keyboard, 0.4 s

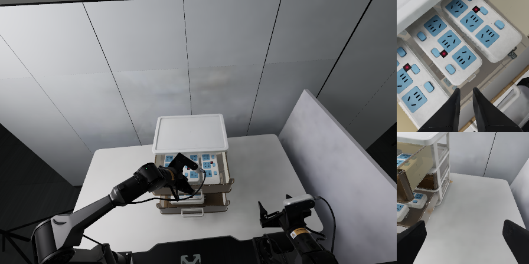R 254 653 249, -13 46 88, 98 -9 19, 100. L -74 647 337, 32 86 40, 79 0 -62, 16. Camera 920, -2 74 67, 100 3 0

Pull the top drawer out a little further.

L> d1 r1 s21 x1
